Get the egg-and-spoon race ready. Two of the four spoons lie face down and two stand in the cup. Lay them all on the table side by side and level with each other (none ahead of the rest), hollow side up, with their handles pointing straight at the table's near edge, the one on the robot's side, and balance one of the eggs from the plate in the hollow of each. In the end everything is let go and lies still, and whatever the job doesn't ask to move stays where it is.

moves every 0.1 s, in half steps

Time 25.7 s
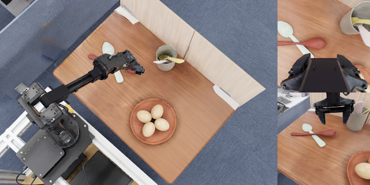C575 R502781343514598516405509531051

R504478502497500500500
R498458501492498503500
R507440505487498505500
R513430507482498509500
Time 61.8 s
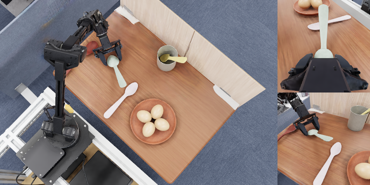C575 R485800356531561428593496537042

R500512487483500498490
R498514491491502502490
R499512493
R498514494
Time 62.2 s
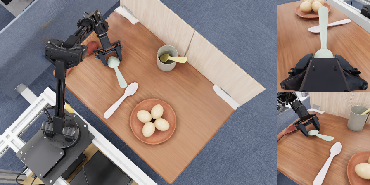C575 R485800355533556424592497538042

R498512494
R498512494
R498512494
R499512496
R501514492493502501490
R500518490490502500490
R500520487489502499490
R502522486486502498490
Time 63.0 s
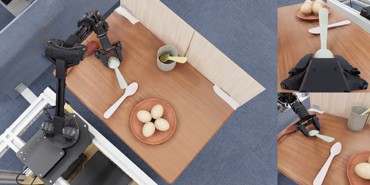C575 R486800355535553422592496538042

R499522488490502500490
R498518491494502502490
R499518493495502504490
R499516493495502504490
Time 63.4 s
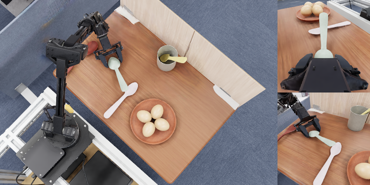C575 R486801354535551421592495538042

R498516491495502504490
R498516491495502504490
R499516493
R499516493
R498502491495502507490
R499488488495500507490
R496474488496498511490
R495458487500498516490
R497454490507496522490
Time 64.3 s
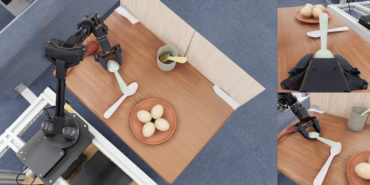C575 R485798351533550420591506541042

R499448493514494527490
R498452491513490530490
R494456489513488533490
R492458486511488534490
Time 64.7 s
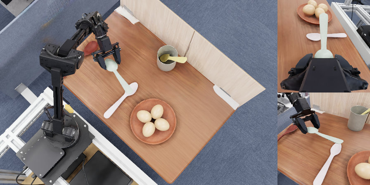C575 R484792350528559425585521549042

R493460488513488533490
R491462489514486535490
R490464487513486536490
R492466486511488534490
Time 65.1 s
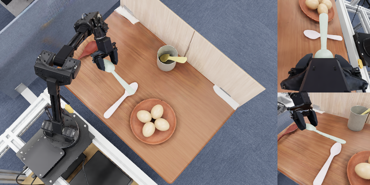C575 R482785347519570431568541561042

R495466487513488533490
R493468488513488533490
R492470486513488533490
R490470485511488534490
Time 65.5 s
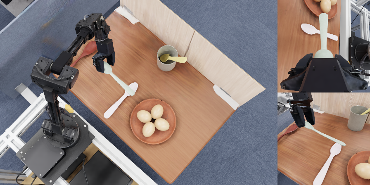C575 R481781344508577437549552570042

R490470485511488534490
R490470485511488534490
R490472485511488534490
R490474485510486535490
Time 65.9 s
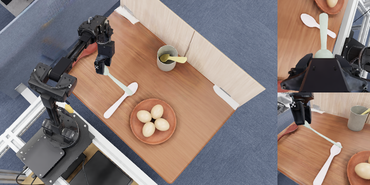C575 R479778342495582442527557578042

R490474485511486534490
R490474485511488534490
R490474485511488534490
R492476483511488534490
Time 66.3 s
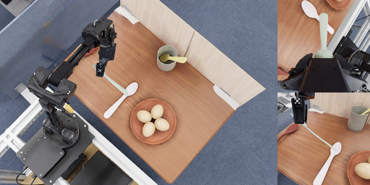C575 R477775339481582445503556583042

R490476485510488535490
R490476485509488534490
R490478485511488534490
R490478485511486534490
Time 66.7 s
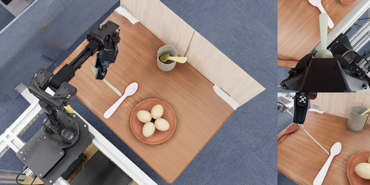C575 R476772336467578446480550584042

R489478483511486534490
R489482486510488535490
R489486486508488537490
R490488485507486535490
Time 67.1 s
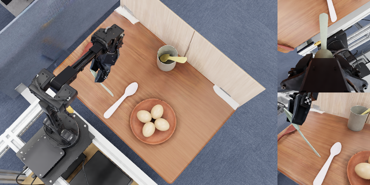C575 R474770334457572446461539583042

R489488483508486537490
R490488485510488535490
R490490485510488535490
R490494485508486537490
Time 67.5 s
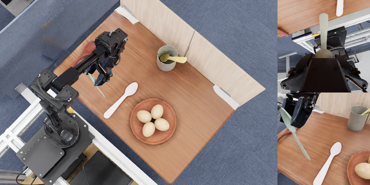C575 R472768330446563444442521579042

R489498486507486538490
R490506487504490535490
R491512489501492534490
R499518496497496528490
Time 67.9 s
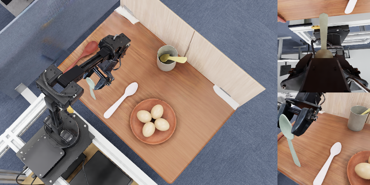C575 R471770328440552440432506573042

R505522503494498522490
R511524511495500516490
R518526516496502511490
R528528526502502503490
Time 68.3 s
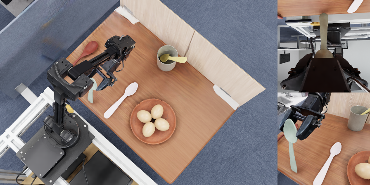C575 R472773329434538435430503572042

R537532534508502497490
R544542540513500490490
R544552544516500488490
R542560541516500488490
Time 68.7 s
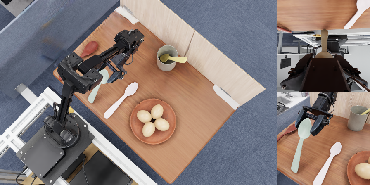C575 R479779336436544438431502572042

R541564536513500490490
R527542522508500494490
R520540512
R518544514
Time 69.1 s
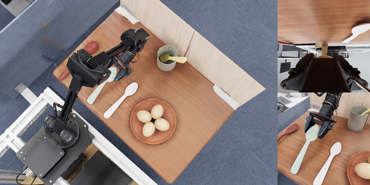C575 R484789341438549439431502572042

R520546512
R515540509
R512534506
R511526504
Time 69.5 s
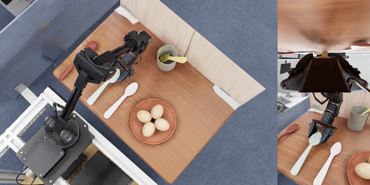C575 R485797342437549439431502572042

R511522507505500496490
R509518505505500496490
R509512505505500496490
R508512504
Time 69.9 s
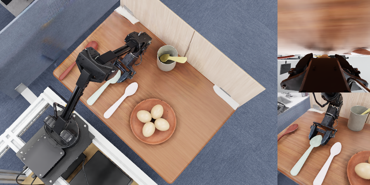C575 R486799342438549439431502572042

R509514505506500498490
R508518504
R508514504
R508508504505502496490
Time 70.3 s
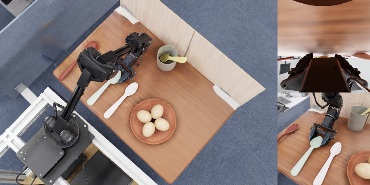C575 R486801342438549439431501572042

R508508504505502496490
R508508504
R508508504505500496490
R508508504505500496490
R505506503
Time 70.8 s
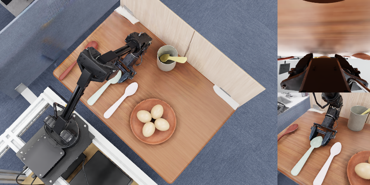C575 R486801342438549439430500572042

R505506503
R506506501
R506506501503502498514
R504506502503502498510
R504506502503502498508
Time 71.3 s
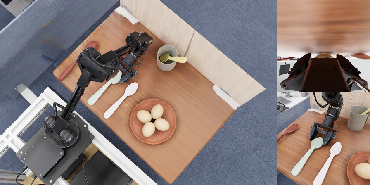C575 R487801343438551440430500572049

R503506500
R503506500
R502506499
R503490500500500500500
R504472502502498499500
R508462501502488499500
R514450505504480499500
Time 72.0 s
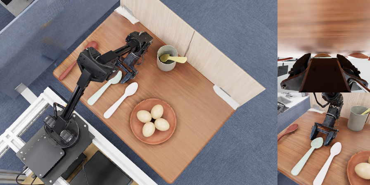C575 R488801342440551439429501570050

R522450508507474499500
R529450505508468497500
R532456505508464497500
R530456509509460498500
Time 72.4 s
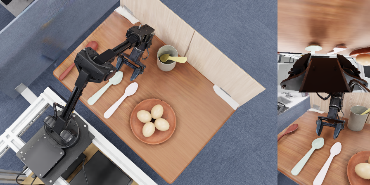C575 R496794342457556429414499552050

R530460509510460497500
R530460509512462496500
R532458508510462497500
R532458508508462497500
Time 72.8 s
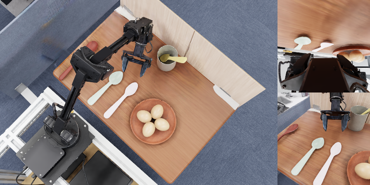C575 R502790343475559424404497529050

R530458509509462495500
R530458509509462495500
R528458506509462498500
R526462505509462498500
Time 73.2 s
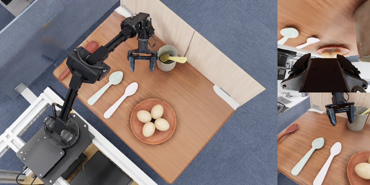C575 R511785344499565424400498499050

R527462502508464497500
R526462505508464497500
R528464501508464497500
R530464497508466497500
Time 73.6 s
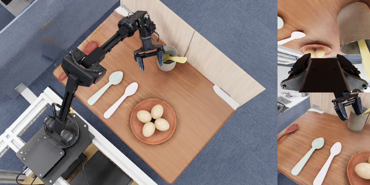C575 R519780345521569431404501472050

R530464497506466498500
R529466498506466498500
R527468499508464497500
R529470498508466497500
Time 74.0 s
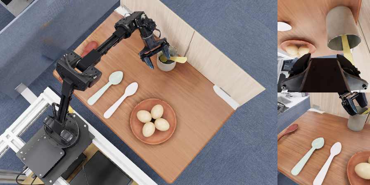C575 R525777347540573444416504445050

R529470495508466497500
R531472494508466497500
R528474493508468497500
R525478493506474498500
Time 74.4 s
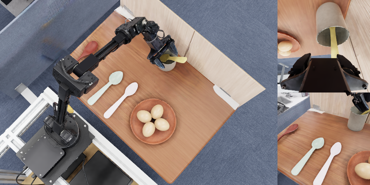C575 R532775348554575461433509426050

R515482490504482499500
R511484491503486498500
R512484493503486498500
R512486493502486499500
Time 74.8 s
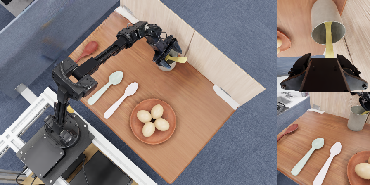C575 R536774349559576471444512418050

R509486493502488499500
R507488492502488499500
R508490494502486499500
R504488492502494499500
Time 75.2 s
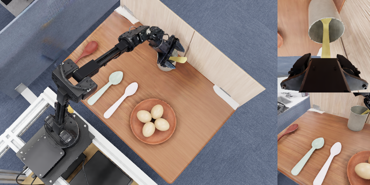C575 R539775349562576478452514413050

R499486488
R494486492
R495486494
R495486494
R495486494
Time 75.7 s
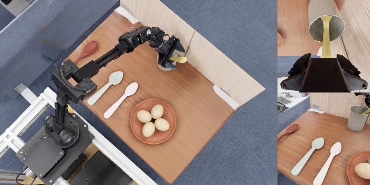C575 R539774349562575479453515413050

R496490495
R498494497
hold
hold
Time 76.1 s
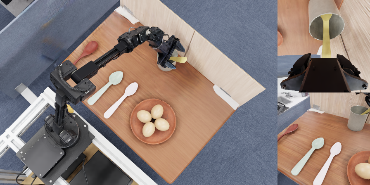C575 R539773349563575479453515413050

hold
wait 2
R503506495
R508514491
R510516490
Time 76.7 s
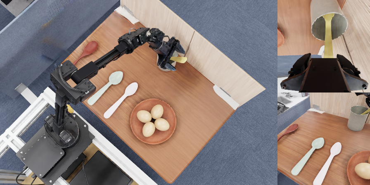C575 R539774347562575478452515413050

R512516493
R512516493
R511516494
R512518496
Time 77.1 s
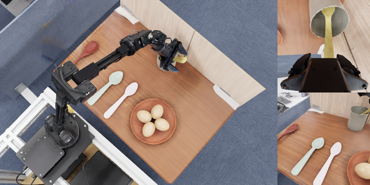C575 R541774346563575479452516413050

R513520497500502500500
R513518497
R509510498500502500460
R504510499498500501460
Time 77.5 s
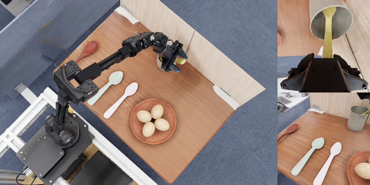C575 R542776345562575479452516414028

R504508499498500501464
R504508499498502501482
R503508500500500500482
R502508499498500501482
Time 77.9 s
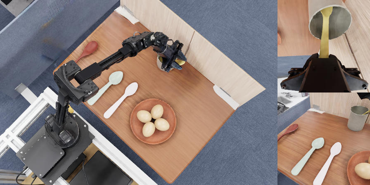C575 R542776346563575479452516414019

R502506499
R502506499
R500506500
R499506498
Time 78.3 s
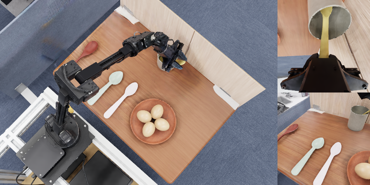C575 R542776346563575479452516414019

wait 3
R500484497
R502464496
R505444496
R508424497
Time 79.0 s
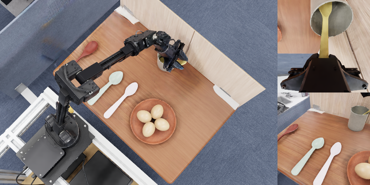C575 R543773345561576477453511413019

R510412497508502497490
R509400495509500495490
R503402495508502494490
R498410494509506495490
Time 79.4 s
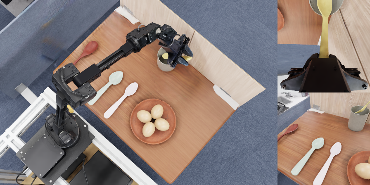C575 R545759344560576477451512414019

R474432500515512496490
R457448500518518496490
R436466499520524497490
R426476497525528496490
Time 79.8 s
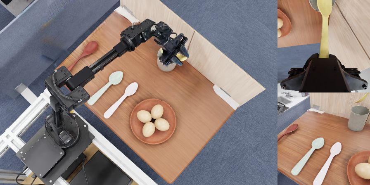C575 R539753341557578474437522426019

R419482500525526496490
R419480500525526496490
R419482497525528496490
R418484496525528496490
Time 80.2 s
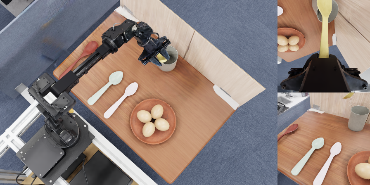C575 R524753340553581474423533446019

R419486497524528499490
R419486497524528499490
R421488496525528496490
R419490494525526496490
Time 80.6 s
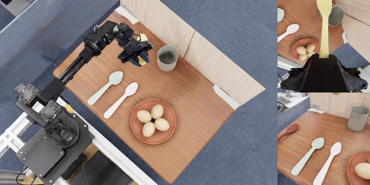C575 R510753339548584475413541472019

R419494494526526497490
R421498493526528497490
R421506493524528499490
R421510493524526499490
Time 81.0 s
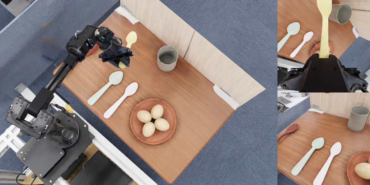C575 R496756338543587478410544499019

R419516494526526497490
R424520496526524497490
R450510498519510498490
R454516496516510500490
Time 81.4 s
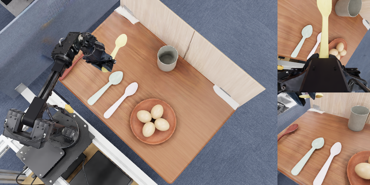C575 R484761337541589480413544520019

R442528494523522500490
R449524497517514499490
R451528495516512500490
R446538496520518500490
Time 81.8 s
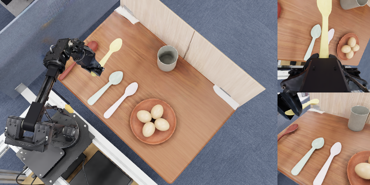C575 R475768336539591483418543539019

R448536495518514501490
R454540496516510500490
R455550494514512499490
R458548495512510499490
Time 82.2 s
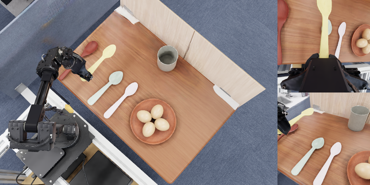C575 R466778335538592488424538553019

R462550494512510499490
R465556494510510500490
R469554493507506499490
R480530498
